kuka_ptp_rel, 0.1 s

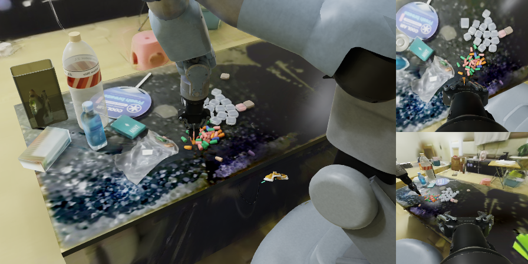R joints -113 77 71 135 19 -32 -37, 291 -336 187, 77 20 -61, 25 -97 -1, 103. L joints -45 -69 115 -96 -128 28 -16, 458 107 59, 11 -9 -99, -65 -76 -1, 6. Camera -129 682 762, 54 -55 -64, -71 -71 1

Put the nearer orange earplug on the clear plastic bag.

L: PTP_REL {A1 -0.10, A2 0.94, A3 0.24, A4 1.04, A5 -1.42, A6 0.14, A7 -0.16}
L: GRIP(5.0)
